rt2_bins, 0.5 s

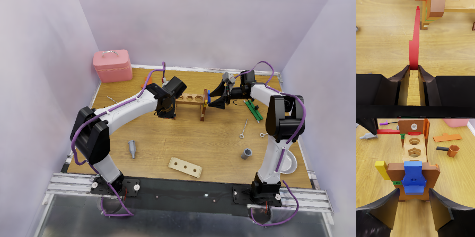R 418 -103 125, 0 99 -16, 100 0 -1, 58. L 301 104 133, 50 1 -87, 0 -100 -1, 16. Camera -171 36 843, 54 2 -84, 6 -100 2

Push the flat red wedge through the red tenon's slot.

0 128 128 129 128 128 127 255 128 128 128 128 128 128 255
